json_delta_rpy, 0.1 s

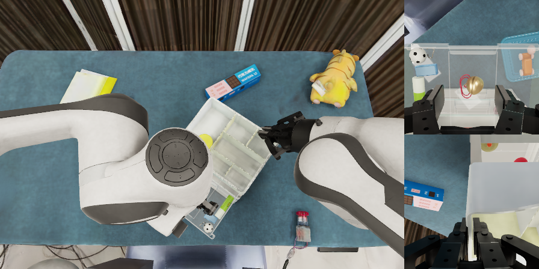R 432 -153 242, 34 54 -77, -85 53 1, 5. L 268 23 233, -1 1 -100, 54 84 0, 51. Camera 192 -17 845, 35 3 -94, 7 -100 -1

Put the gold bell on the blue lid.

{"right": {"grip": 0.00}, "left": {"position": {"x": 4.5, "y": -1.0, "z": -9.2}, "rotation": {"roll": -0.4, "pitch": -0.4, "yaw": 2.8}, "grip": 0.48}}
